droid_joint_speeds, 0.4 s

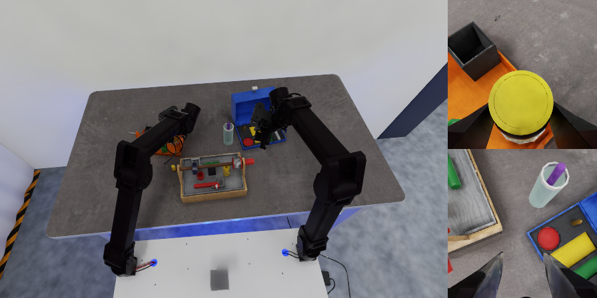R joints 9 100 90 -57 -22 -57, 396 -173 173, 27 43 -86, 93 -36 12, 40. L joints -26 134 112 -47 -38 -59, 520 165 71, 51 43 -74, 64 -77 0, 48. Camera -127 -16 881, 55 -4 -83, -8 -100 -1

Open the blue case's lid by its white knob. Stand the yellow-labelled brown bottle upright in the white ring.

[0.16, -0.04, 0.02, -0.44, 0.10, -0.41, 0.55, 0.00, 0.00, 0.00, 0.00, 0.00, 0.00, 0.94]
